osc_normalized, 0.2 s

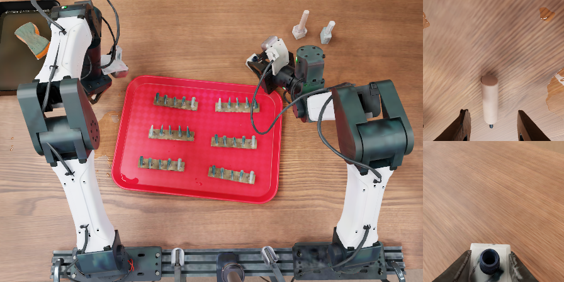R 496 -95 27, 68 61 -41, 66 -75 0, 27. L 410 332 40, -23 26 -94, -77 -64 1, 37. Camera 20 34 891, 29 -1 -96, -3 -100 0

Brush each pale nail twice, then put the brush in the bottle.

[0.000, 0.000, 0.000, 0.000, 0.000, 0.000, 1.00, 0.002, 0.011, 0.000, 0.002, 0.003, 0.003, 0.21]
